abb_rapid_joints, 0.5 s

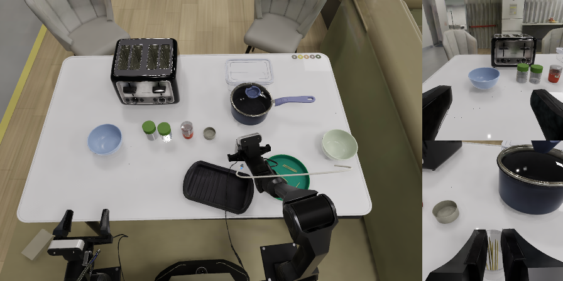R joints 9 106 -42 1 -32 0, 447 -195 85, 86 19 -47, 22 -98 1, 12. L joints -4 1 3 0 5 2, 186 296 185, 100 -1 -7, -1 -100 -5, 82. Camera 5 -46 975, 45 -3 -89, -6 -100 1
T_ROB_R: MoveAbsJ [8.8,105.9,-42.1,1.1,-32.0,-0.5], vmax, fine, tool0;
T_ROB_R: g_MoveTo 12.5;
T_ROB_L: MoveAbsJ [-4.2,0.9,2.9,-0.4,4.8,2.2], vmax, fine, tool0;
T_ROB_L: g_MoveTo 81.8;

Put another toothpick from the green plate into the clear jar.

T_ROB_R: MoveAbsJ [8.5,100.8,-46.4,3.2,-16.6,-7.3], vmax, fine, tool0;
T_ROB_R: g_MoveTo 13.3;
